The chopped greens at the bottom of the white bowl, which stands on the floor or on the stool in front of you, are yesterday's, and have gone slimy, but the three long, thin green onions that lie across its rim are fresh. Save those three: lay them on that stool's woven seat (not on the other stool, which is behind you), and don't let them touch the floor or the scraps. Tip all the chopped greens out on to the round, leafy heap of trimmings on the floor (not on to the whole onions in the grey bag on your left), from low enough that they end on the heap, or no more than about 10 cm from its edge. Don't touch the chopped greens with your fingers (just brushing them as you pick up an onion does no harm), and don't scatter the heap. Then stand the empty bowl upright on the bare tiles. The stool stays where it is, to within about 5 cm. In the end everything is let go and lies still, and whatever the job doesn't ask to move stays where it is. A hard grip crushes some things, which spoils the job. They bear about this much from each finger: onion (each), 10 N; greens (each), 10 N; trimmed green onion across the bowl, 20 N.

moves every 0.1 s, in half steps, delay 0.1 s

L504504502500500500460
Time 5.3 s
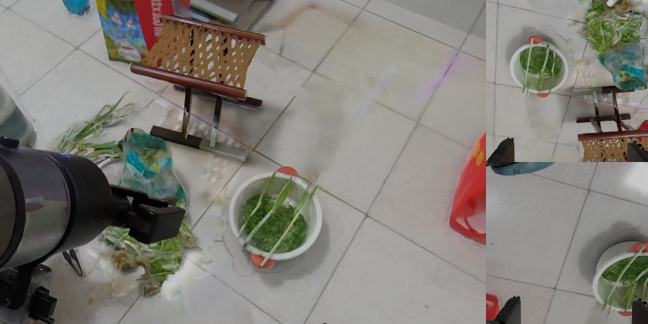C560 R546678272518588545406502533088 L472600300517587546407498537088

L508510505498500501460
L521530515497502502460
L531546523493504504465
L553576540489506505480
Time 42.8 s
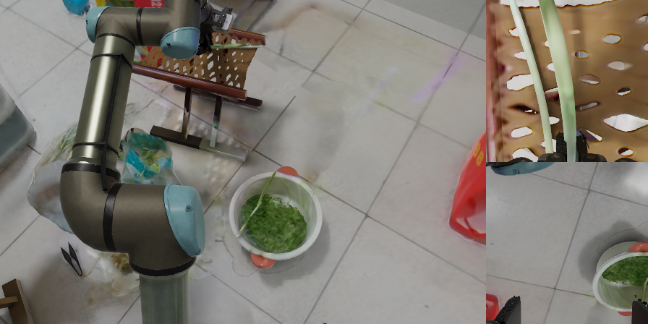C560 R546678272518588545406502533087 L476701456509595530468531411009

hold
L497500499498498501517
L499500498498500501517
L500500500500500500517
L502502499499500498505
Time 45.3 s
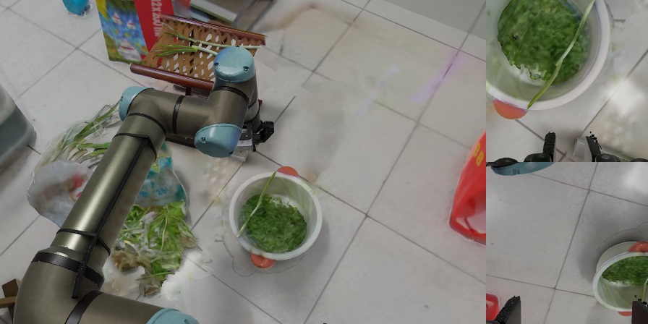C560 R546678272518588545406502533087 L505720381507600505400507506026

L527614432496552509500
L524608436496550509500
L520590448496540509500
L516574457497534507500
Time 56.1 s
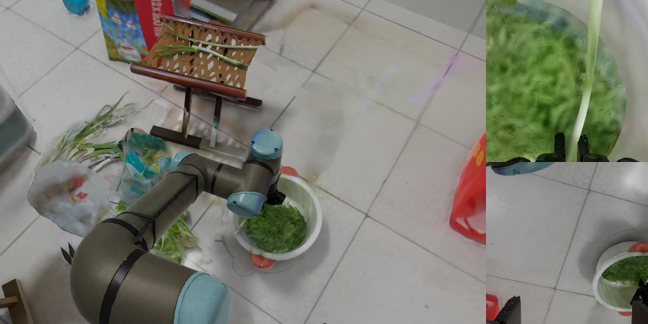C560 R546678272518588545406502533087 L514769371500600499411500546011

L498414501
L499386503
L501380502
L501402502
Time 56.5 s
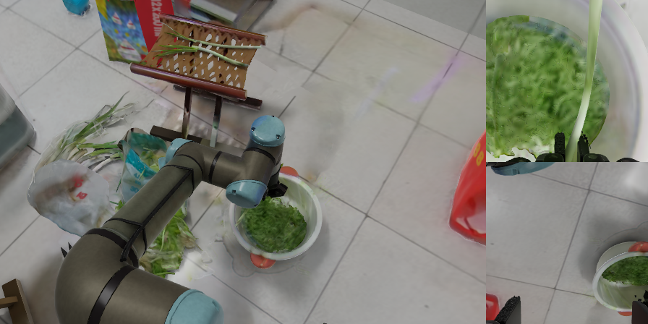C560 R546678272518588545406502533087 L514751371500600499411500546011

L500432500
L500470500
L500484500
hold
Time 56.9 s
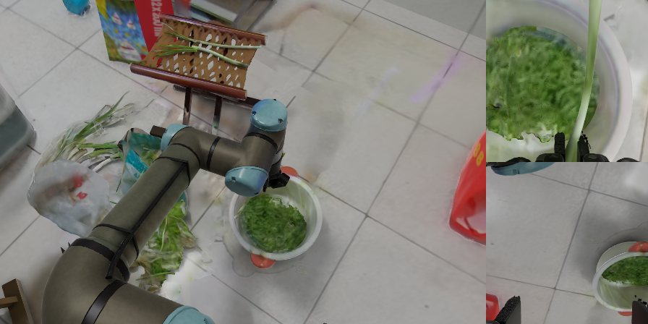C560 R546678272518588545406502533087 L514743371500600500411500546011

hold
L496486505501494497500
L494474509501488497500
L484442524503470493500
L479420534503458493500
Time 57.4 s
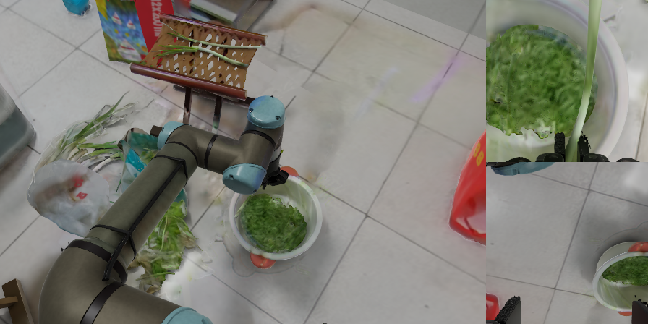C560 R546678272518588545406502533087 L513739372501600500408501540011

L471390548505442490500
L468380552504436488500
L464370557505430485500
L463374558505430485500
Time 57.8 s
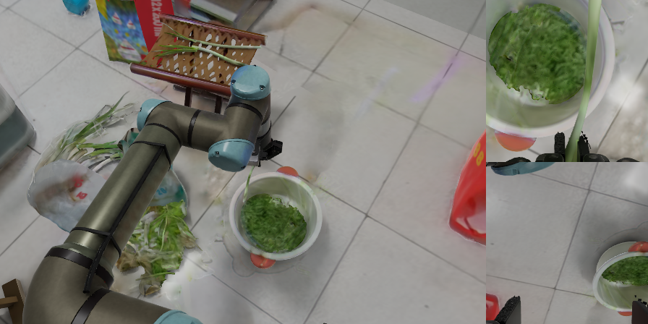C560 R546678272518588545406502533087 L507718382508600505400508502011

L460380562504430488500
L456386566504432488500
L450398575504432488500
L447408582505430485500
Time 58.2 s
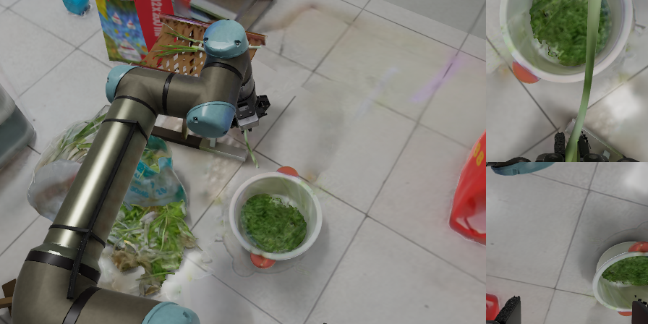C560 R546678272518588545406502533087 L500697394512598512410516460011

L439426596504430488500
L432438607504430488500
L422468618504436488500
L418488623504440488500
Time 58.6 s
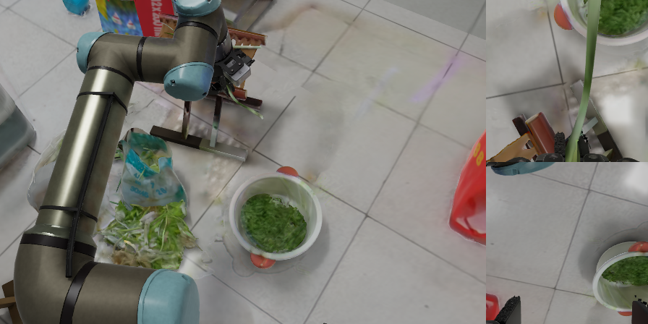C560 R546678272518588545406502533087 L488685412512597521437524426011

L419512624503448489500
L419520624502452492500
L425528611502460492500
L431530603503462493500
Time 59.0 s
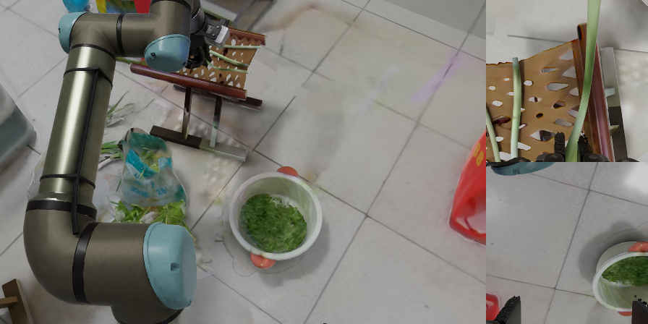C560 R546678272518588545406502533087 L473688434511596526464528411011

L448540581503470493500
L458548565502476496500
L473552540501486497500
L482550525499490498500
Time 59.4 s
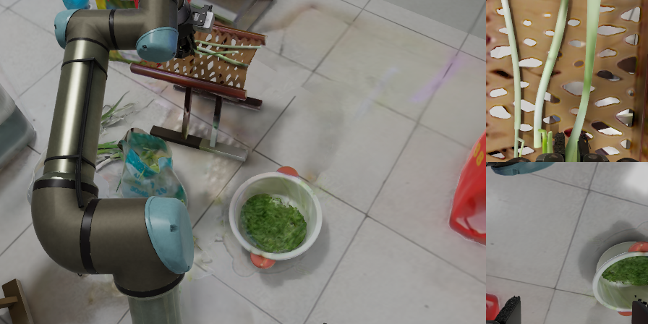C560 R546678272518588545406502533087 L465696447509595529479531407011

L492536510
L496528505
L498514501
L498508501
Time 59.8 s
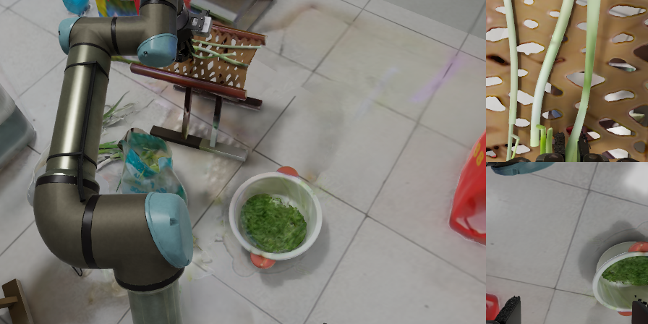C560 R546678272518588545406502533087 L464701448509595529481531407011

hold
hold
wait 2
L499502498500500500514
L499500498500500500514
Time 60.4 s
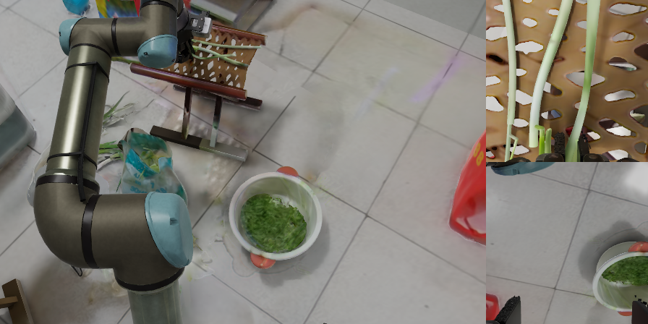C560 R546678272518588545406502533087 L464701448509595529481531407011

L500500500500500500514
L500494500
L499482498
L500474496
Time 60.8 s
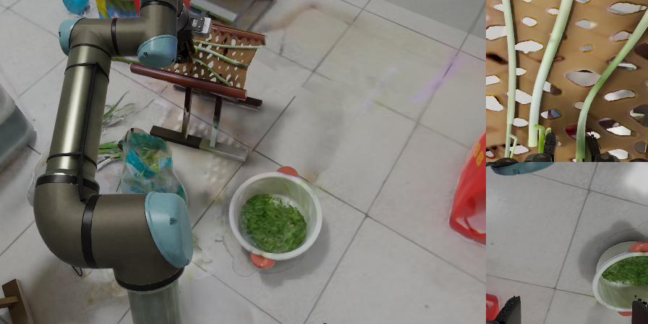C560 R546678272518588545406502533087 L464701448509595529481530407025

L504440484
L510418470501496502500
L540422436504488502500
L570446411505480501500
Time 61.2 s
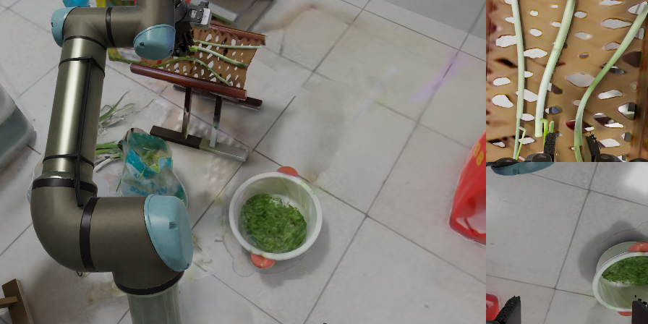C560 R546678272518588545406502533087 L466689443508595530484531406025

L591468391505478501500
L591470391505476501500
L590474389505476504500
L590476389507476503500
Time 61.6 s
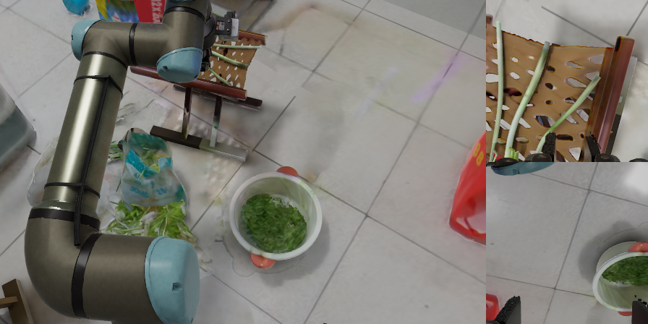C560 R546678272518588545406502533087 L482683423502594534498534406025

L592488390507476503500
L592498390505474501500
L591514391504472502500
L588522390507472503500
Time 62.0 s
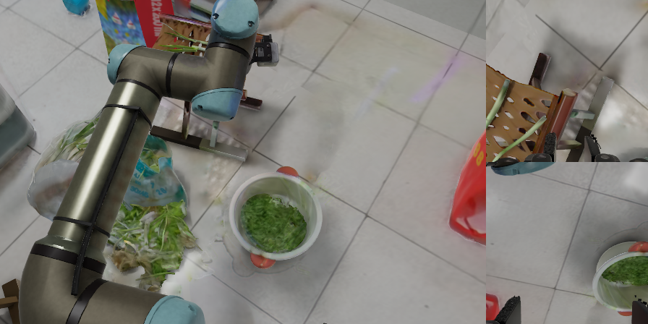C560 R546678272518588545406502533087 L498683404494593536512537408025

L587538393507472503500
L585546394507472503500
L582562401507470503500
L581568402507470503500
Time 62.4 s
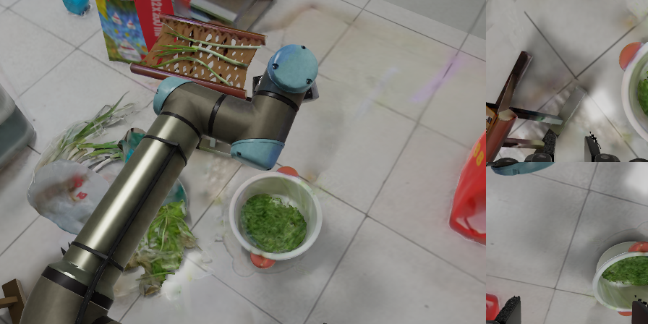C560 R546678272518588545406502533087 L514691384485591538528541413025

L577578407507470503500
L575582408507472503500
L571590412505472504500
L571590412505472504500
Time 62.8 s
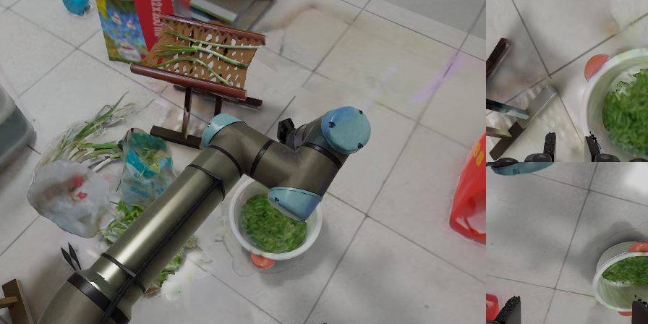C560 R546678272518588545406502533087 L527705368476589539542545421025

L571592412505470504500
L571592410507472503500
L570592411507472503500
L570592411507472503500
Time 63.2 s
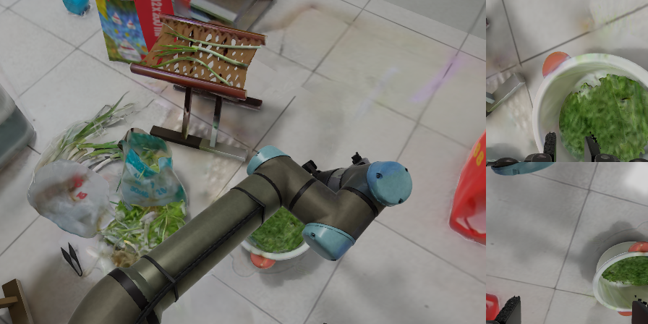C560 R546678272518588545406502533087 L540721352468587537555549432025

L567586417505472504500
L564578424504474502500
L551564438504480502500
L543554448504484502500
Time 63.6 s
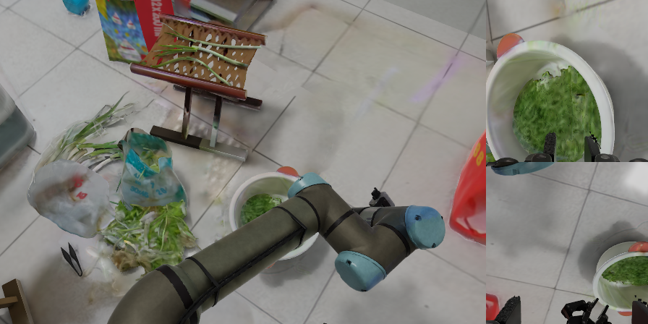C560 R546678272518588545406502533087 L551736338460586533564552443025

L529536466503490501500
L519524477503492501500
L507512489
L505506492
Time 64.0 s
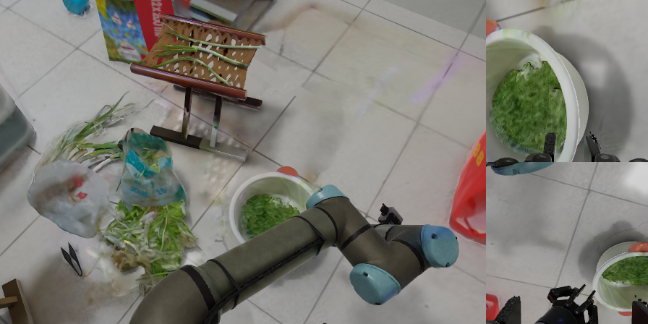C560 R546678272518588545406502533087 L555741333458585533567553448025

hold
hold
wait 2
L497510502500500500524
L491518505500500500524
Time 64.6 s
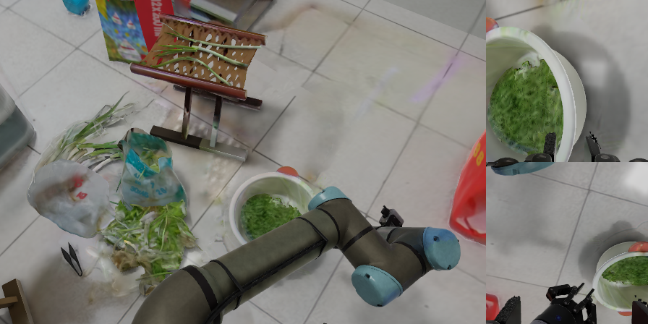C560 R546678272518588545406502533087 L555741333458585533567553448025

L478540514500500500523
L469556519498500501511
L463570525
L463570525
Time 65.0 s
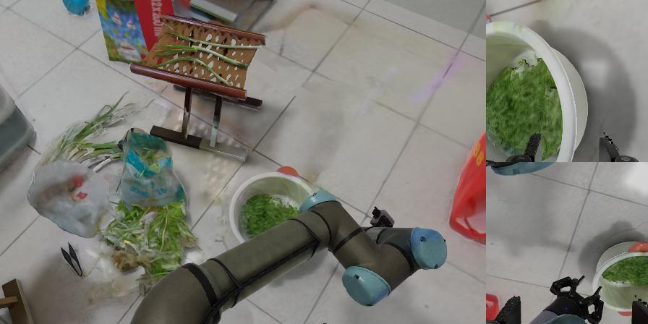C560 R546678272518588545406502533087 L551750336458585532567553448049

L465566524
L470558520
L477546516
L481538514
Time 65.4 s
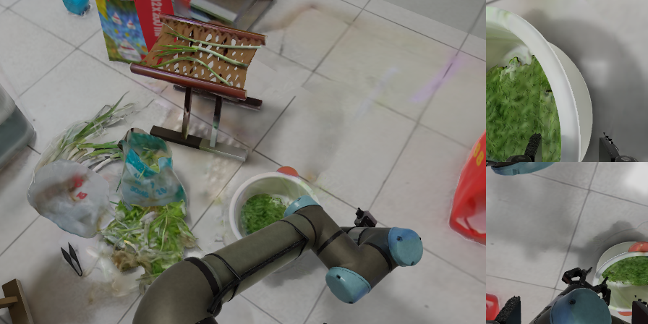C560 R546678272518588545406502533087 L546760340458585532567553448049

L486524511
L490516506
L495508503
L496504500
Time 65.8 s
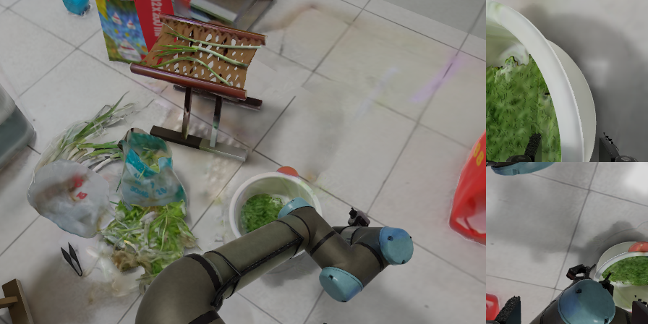C560 R546678272518588545406502533087 L544764341458585532567553448049

hold
hold
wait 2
L500500500500500500460
L500500500500500500460
